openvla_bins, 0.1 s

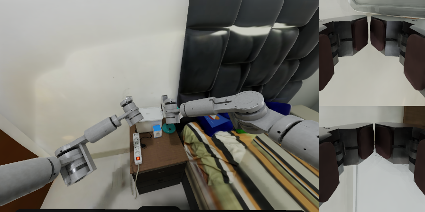R 34 30 1030, -6 13 99, 15 98 -12, 16. L -252 53 991, -18 15 97, 3 99 -15, 18. Base. Camera 850, 0 -80 -60

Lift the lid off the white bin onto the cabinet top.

128 127 128 128 128 128 48 128 128 128 128 128 128 46 128 128 128
